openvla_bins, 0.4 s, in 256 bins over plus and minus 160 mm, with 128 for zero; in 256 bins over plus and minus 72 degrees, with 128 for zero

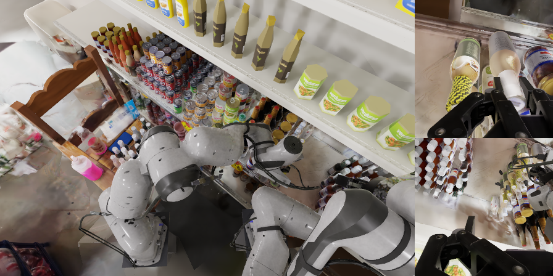R 430 135 628, 19 5 98, -94 -28 20, 89. L 314 144 1072, 5 35 93, -86 -45 22, 29. Camera 1275, 1 -48 -88

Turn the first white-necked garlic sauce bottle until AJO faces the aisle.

128 128 128 128 128 128 255 129 127 128 132 103 90 1
